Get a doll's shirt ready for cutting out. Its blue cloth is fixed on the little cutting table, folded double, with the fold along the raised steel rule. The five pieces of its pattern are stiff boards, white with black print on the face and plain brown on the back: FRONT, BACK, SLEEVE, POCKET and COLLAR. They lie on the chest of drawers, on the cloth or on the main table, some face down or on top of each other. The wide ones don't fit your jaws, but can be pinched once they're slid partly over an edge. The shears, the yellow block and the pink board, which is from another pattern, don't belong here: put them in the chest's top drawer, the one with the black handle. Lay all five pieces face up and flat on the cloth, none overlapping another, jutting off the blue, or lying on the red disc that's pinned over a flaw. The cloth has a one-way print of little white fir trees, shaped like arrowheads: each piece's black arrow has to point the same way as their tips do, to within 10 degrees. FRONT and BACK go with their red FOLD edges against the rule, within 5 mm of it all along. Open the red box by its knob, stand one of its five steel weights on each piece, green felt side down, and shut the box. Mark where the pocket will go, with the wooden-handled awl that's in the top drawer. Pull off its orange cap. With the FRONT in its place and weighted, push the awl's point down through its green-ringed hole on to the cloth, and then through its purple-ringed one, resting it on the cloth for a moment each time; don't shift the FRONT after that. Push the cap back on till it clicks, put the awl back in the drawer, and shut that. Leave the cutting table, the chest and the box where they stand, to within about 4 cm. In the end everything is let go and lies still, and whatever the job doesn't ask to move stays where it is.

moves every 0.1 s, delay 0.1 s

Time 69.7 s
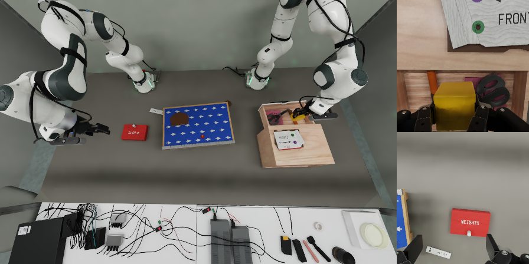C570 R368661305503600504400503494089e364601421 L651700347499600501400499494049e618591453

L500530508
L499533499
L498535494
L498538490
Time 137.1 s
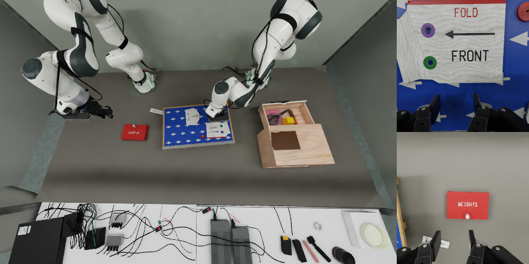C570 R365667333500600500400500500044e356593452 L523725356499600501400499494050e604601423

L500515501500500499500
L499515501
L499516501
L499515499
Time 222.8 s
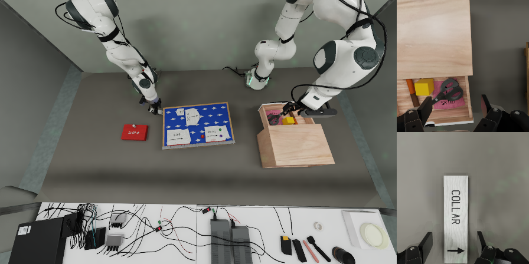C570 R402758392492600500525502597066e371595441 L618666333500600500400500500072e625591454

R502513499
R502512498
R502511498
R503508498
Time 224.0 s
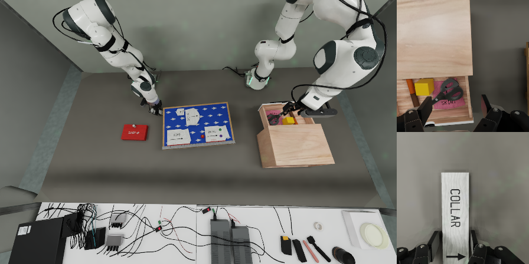C570 R403762391493600502526500597046e368597432 L618666333499600500400499500072e625591454

R502500501
R502497503501499500493e504498508
R501497503
R501497503501499500460
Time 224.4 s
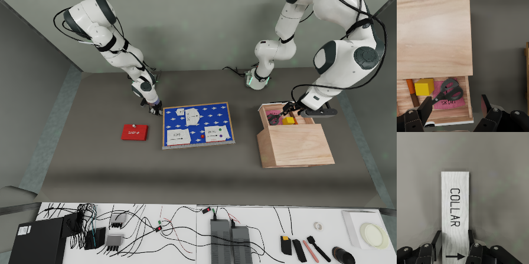C570 R403762391493600502527500596039e369597432 L618666333499600500400499500072e625591454

R499495504501499500462
R499495504501498500463
R499495504500498500463
R498495503
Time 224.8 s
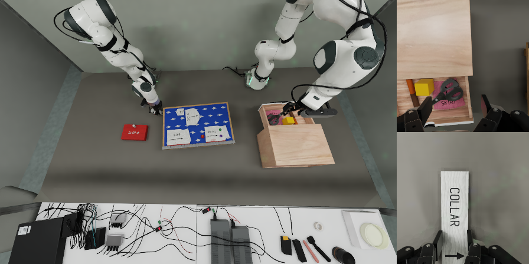C570 R403762391494600502527499596037e369597432 L618666333499600500400499500072e625591454

R497495503
R496495502
R496495502
R495495502
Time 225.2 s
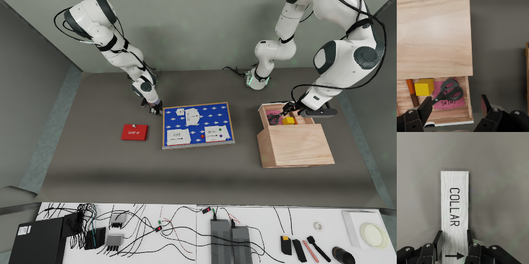C570 R404762391494600503526499597037e369597432 L618666333499600500400499500072e625591454

R494495502
R494496501
R494496499
R495498498
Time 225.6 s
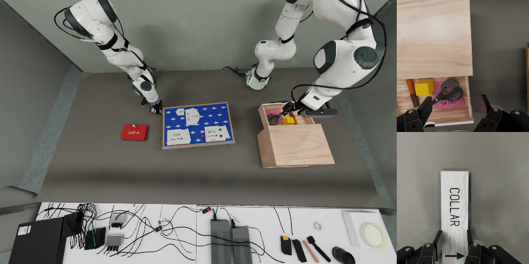C570 R404761392494600502525499597037e370597434 L618666333499600500400499500072e625591454

R497499498
hold
hold
hold
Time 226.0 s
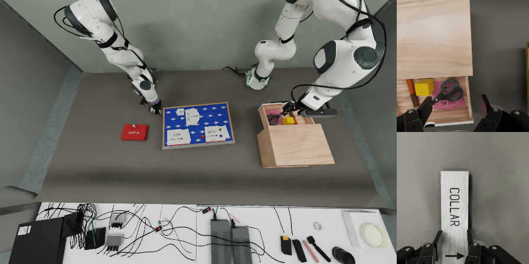C570 R402761392493600501525501597037e369596436 L618666333499600500400499500072e625591454

R501502500
R502502500
R502501500
R502501500
R502501500
R502501500
R502501500
R502501500
R502501500
R502501500
R501501500
R501502500
R500493500
R500485501
R498468501500498500490
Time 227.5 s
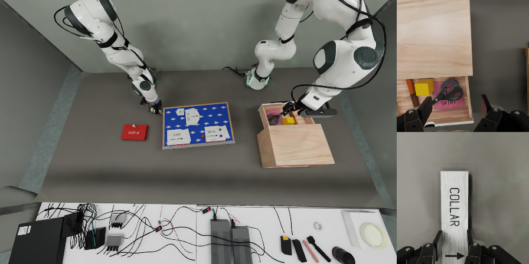C570 R403761392494600503526499597037e370596437 L618666333499600500400499500072e625591454

R493452498498495501490
R490441495497481502490
R491436494495468501490
R495440494496459500490
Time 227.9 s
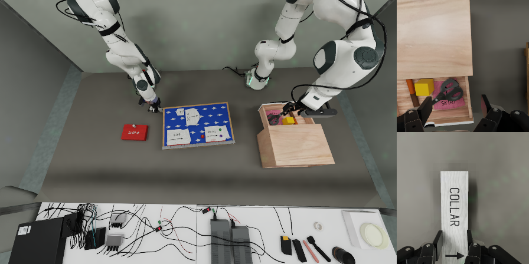C570 R403752393495600508516493598037e371594450 L618666333499600500400499500072e625591454

R497447494497456499490
R500455494499454498490
R503460493500454497490
R506463491501453497490
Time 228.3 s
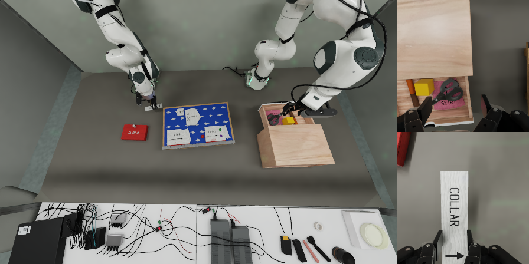C570 R403737391494600505471493595037e367593468 L618666333499600500400499500072e625591454

R507464489501453498490
R507466487500453498490
R507467485500452499490
R507468483500452499490
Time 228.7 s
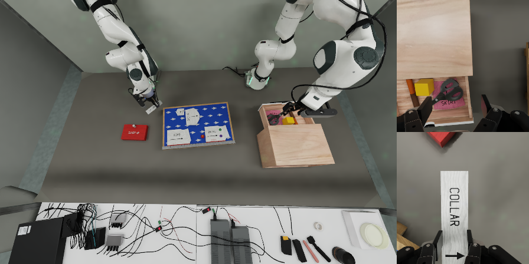C570 R407729389496600506429493570037e363594471 L618666333499600500400499500072e625591454

R508469482500452499490
R509471481500453499490
R510473480500453499490
R511477479500452499490
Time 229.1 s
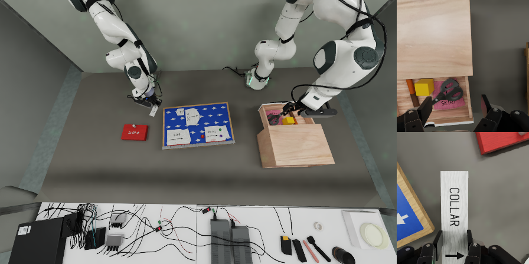C570 R411721385497600506404495528037e360593470 L618666333499600500400499500072e625591454

R512480478500452499490
R513483476500452500490
R514486475501453500490
R515488473501453500490
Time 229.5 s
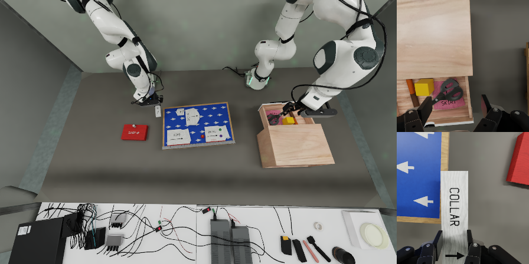C570 R415714380498600505402499478037e359593467 L618666333499600500400499500072e625591454

R515489472501453500490
R509493477500467501490
R503497483500481502490
R498499489499492503490
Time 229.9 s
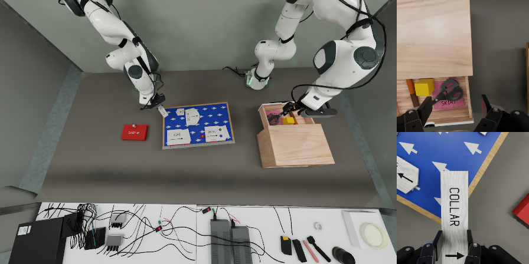C570 R421711375499600506420503440037e360593462 L618666333499600500400499500072e625591454

R495499492498496503490
R494498493498498503490
R494498493498498503490
R495498494
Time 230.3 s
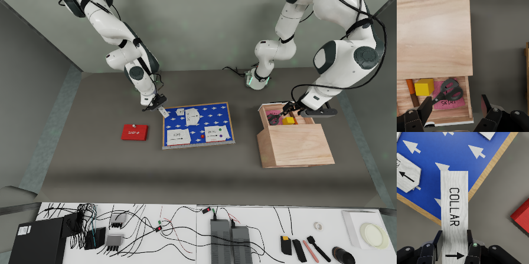C570 R421711374498600506423502436037e361592460 L618666333499600500400499500072e625591454

R497499496
R499500498
hold
hold
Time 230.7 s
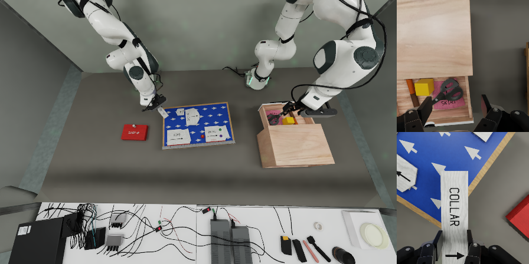C570 R419711373497600505424501435037e360592459 L618666333499600500400499500072e625591454

R506498494501487499490
R512495488501473498490
R516494483502461497490
R518494480502455497490
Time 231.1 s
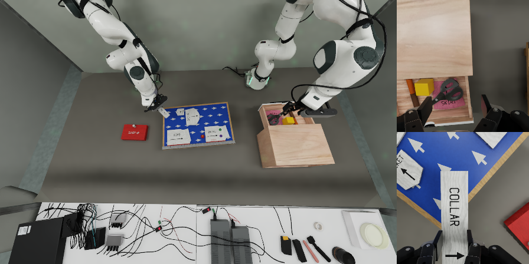C570 R421710371497600505434501425037e361593458 L618666333499600500400499500072e625591454

R518496480502453497490
R518498480503452497490
R518499481503451497490
R518500481502451497490
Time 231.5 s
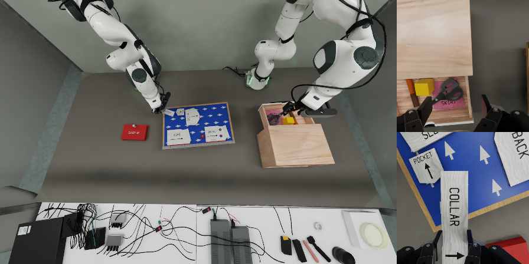C570 R426709366497600505475504403037e364593452 L618666333499600500400499500072e625591454

R517501482502451497490
R517502483502451496490
R515503484502451496490
R514504485502451496490
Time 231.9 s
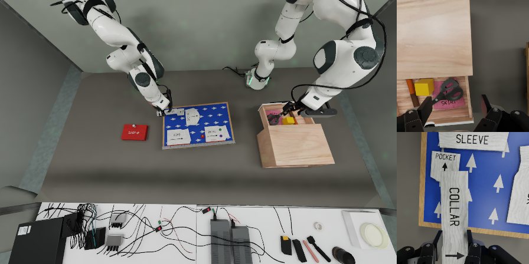C570 R431709360497600505525506403037e368594446 L618666333499600500400499500072e625591454

R514506487502452496490
R513507488502452496490
R513508489502451495490
R512509490502451495490
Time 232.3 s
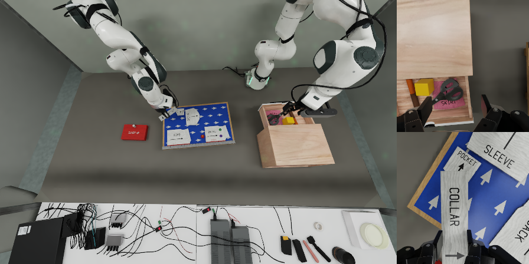C570 R434711357497600506568506427037e371595442 L618666333499600500400499500072e625591454

R511511492502451494490
R510513493502452494490
R509516494502452493490
R509518495502453493490
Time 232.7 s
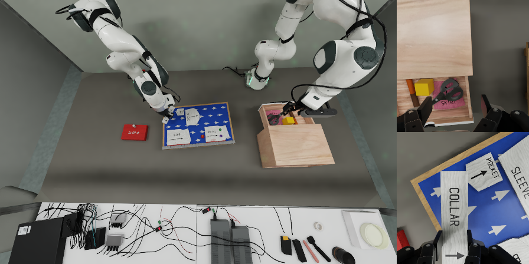C570 R436714355496600507595506469037e374596438 L618666333499600500400499500072e625591454

R508523496501464493490
R507527497501476494490
R506525498501487495490
R504522500500493496490
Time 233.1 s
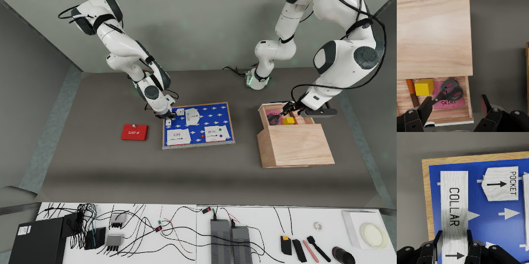C570 R437721353496600508600504504037e377598435 L618666333499600500400499500072e625591454

R503517500500496496490
R503513501500498496490
R501507501500498496490
R501504501500499496490
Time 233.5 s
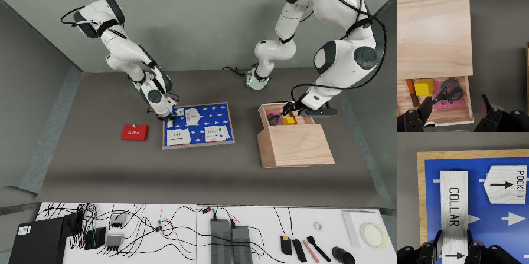C570 R438726353496600508600504508037e379599432 L618666333499600500400499500072e625591454

R501501501500499495490
R501500501499499495490
R501500501499499495490
R501500502500499496490
